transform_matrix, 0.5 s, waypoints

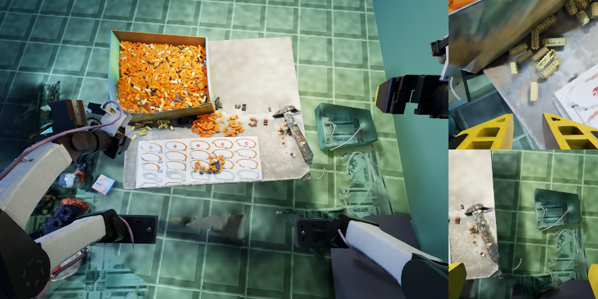R 278 -352 318, 49 0 -87, -1 -100 0, 94. L 269 323 48, 37 -19 -91, -48 -88 -1, 23. Camera 60 -4 725, 25 2 -97, 2 -100 -1
right matrix: 0.871 -0.009 0.491 0.278 -0.007 -1.000 -0.005 -0.352 0.491 0.001 -0.871 0.318; gripper: 0.094
left matrix: 0.795 -0.477 0.374 0.269 -0.439 -0.879 -0.188 0.323 0.419 -0.014 -0.908 0.048; gripper: 0.023

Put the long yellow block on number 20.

left matrix: 0.778 -0.506 0.373 0.268 -0.455 -0.862 -0.221 0.316 0.433 0.002 -0.901 0.044; gripper: 0.022
